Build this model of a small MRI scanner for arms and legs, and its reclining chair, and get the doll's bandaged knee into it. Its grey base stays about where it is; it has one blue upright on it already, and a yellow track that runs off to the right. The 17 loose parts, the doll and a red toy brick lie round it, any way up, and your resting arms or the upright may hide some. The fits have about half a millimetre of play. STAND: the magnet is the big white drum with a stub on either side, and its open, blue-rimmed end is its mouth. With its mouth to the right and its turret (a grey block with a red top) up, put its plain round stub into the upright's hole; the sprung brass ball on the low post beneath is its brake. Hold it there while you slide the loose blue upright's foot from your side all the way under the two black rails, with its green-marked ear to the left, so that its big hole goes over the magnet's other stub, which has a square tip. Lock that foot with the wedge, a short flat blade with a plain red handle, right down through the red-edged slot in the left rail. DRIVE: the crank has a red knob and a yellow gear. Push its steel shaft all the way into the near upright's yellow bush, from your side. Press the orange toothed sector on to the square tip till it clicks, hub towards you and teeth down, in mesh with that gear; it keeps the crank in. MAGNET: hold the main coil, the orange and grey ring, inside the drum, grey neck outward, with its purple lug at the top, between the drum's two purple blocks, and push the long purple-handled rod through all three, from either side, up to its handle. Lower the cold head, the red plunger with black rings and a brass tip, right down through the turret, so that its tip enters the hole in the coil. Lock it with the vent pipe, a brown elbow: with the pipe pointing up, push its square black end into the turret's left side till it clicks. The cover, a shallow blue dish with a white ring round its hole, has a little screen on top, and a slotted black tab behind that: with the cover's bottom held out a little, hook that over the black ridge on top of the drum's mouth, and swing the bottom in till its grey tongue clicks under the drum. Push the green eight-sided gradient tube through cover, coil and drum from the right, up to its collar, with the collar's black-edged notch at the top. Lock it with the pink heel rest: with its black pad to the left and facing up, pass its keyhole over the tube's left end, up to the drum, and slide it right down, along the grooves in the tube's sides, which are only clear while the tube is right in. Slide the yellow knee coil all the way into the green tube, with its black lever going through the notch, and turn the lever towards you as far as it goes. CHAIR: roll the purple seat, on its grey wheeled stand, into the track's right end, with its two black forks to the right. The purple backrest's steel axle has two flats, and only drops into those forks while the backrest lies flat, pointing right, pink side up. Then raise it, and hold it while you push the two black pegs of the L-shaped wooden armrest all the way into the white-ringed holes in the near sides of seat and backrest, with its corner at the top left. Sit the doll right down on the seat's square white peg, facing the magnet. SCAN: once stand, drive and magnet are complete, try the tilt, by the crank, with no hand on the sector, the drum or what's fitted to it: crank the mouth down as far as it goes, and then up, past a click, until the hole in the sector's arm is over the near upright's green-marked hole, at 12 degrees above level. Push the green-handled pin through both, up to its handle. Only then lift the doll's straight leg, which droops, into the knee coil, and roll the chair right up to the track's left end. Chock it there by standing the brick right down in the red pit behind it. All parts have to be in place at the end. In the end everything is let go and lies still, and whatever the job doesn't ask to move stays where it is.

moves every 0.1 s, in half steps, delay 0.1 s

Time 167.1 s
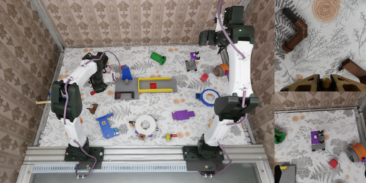C561 R585655403506575566600498493093 L437718375484599497542504409013

L448516497481506526490
L451516497482506525490
L452514495483506523490
L453512496483504523490
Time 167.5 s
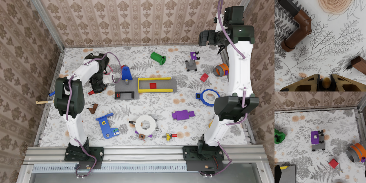C561 R585655403506575566600498493093 L433723377475597493540503408013

L455512496483504521490
L457512497483504521490
L458512495482504518490
L460510496483506516490
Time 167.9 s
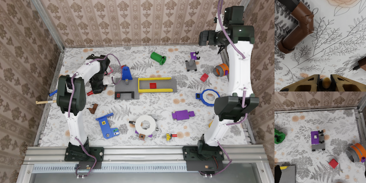C561 R585655403506575566600498493093 L430727377468594490538503408013

L461508497483506516490
L461508497485506517490
L466514497487504514490
L469520494488504512490
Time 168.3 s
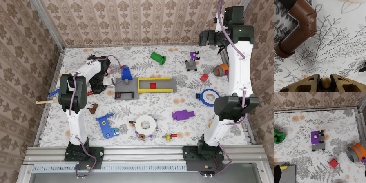C561 R585655403506575566600498493093 L428729378465593488537502407013

L471522495489502510490
L472518493489502508490
L472520489489502510490
L473522487487502509490
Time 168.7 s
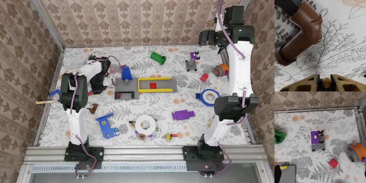C561 R585655403506575566600498493093 L428731379464593488537503407013

L475524484487502509490
L473528483487502509490
L473526483487502509490
L475520484487502509490
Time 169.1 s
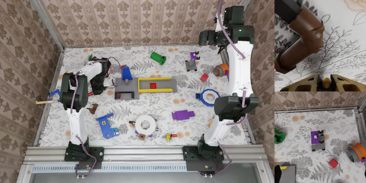C561 R585655403506575566600498493093 L428733379464593489537503407013

L474516485487502509490
L475512484487502509490
L473510483485502508490
L474510481485502508490
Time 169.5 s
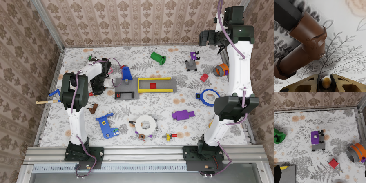C561 R585655403506575566600498493093 L428734380464593489537503407013

L474510481485502508490
L475506482488502507490
L483504481488502506490
L490502484489502504490
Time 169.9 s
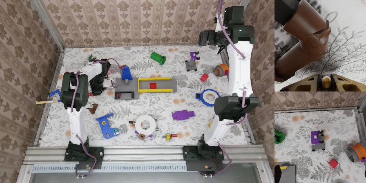C561 R585655403506575566600498493093 L426735379461591487536502407013

L496502485493500501490
L501500489
L502500492
L503500495
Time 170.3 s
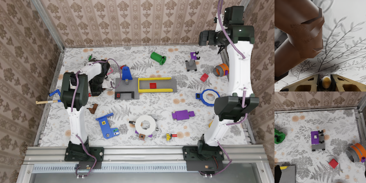C561 R585655403506575566600498493093 L424736378460590485536500407013

L502500496
hold
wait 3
L503500499501500498514
L502500501500500500512
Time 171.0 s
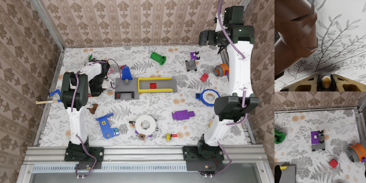C561 R585655403506575566600498493093 L424736377460590484536499407014

L502498501500500500510
L502496505
L502496505
L502496505
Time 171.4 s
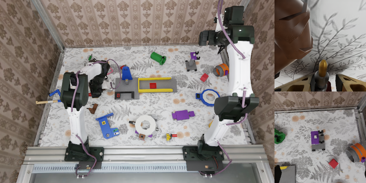C561 R585655403506575566600498493093 L424736376460590483536498407025

L507488508
L514480509
L517474510
L519470511
L520468509
L523466508
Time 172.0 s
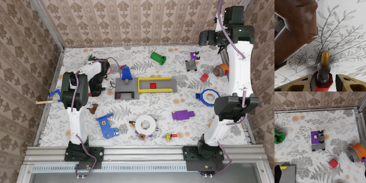C561 R585655403506575566600498493093 L424733377460590483536498407025

L531454510
L535442510
L530454507
L521472501
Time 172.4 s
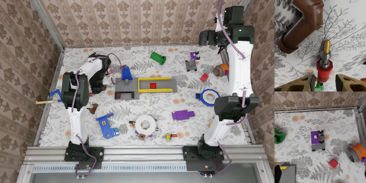C561 R585655403506575566600498493093 L427727379460590484536499407025

L513490495
L512492499
L514494504
L513494506
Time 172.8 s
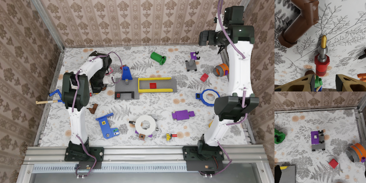C561 R585655403506575566600498493093 L428725378459590482536498407025

L513494506
L508496506
L504498502
L501500503
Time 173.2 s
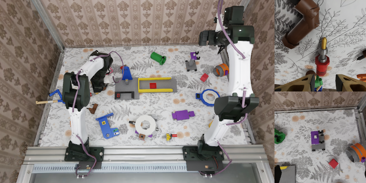C561 R585655403506575566600498493093 L429724379460590484536499407025

hold
hold
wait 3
L516492485505496498505
L531482473512490497505
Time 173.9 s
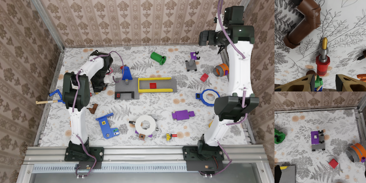C561 R585655403506575566600498493093 L430724379460590484537500407026

L550470455520482494512
L561456445528476491509
L556446456534476489505
L558448461535472486510
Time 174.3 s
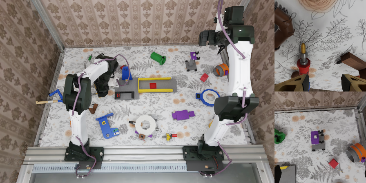C561 R585655403506575566600498493093 L439721371461591486542504409037

L558460457534468485510
L559468455532468484505
L564470453533466482509
L568470455534466481509
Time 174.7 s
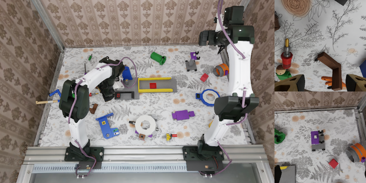C561 R585655403506575566600498493093 L446717364465593491552511415049

L564472458533466478505
L565474456529464476500
L568476455527462475500
L567478457525462474500
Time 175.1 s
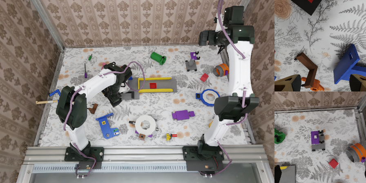C561 R585655403506575566600498493093 L457714355472596497563516424055

L571480454524462474500
L571480452523462471500
L571480454523462471500
L571482452519460469500
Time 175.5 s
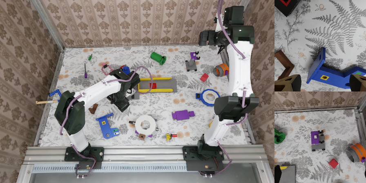C561 R585655403506575566600498493093 L467712346479598500574516435055

L573484453517460468500
L575488454515460469500
L575492454511460468500
L569492457508462469500
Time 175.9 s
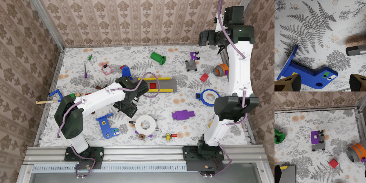C561 R585655403506575566600498493093 L478711337487599502584512448055

L561492465507466470500
L555492473508470473500
L539490488509478476500
L533492491508482477500
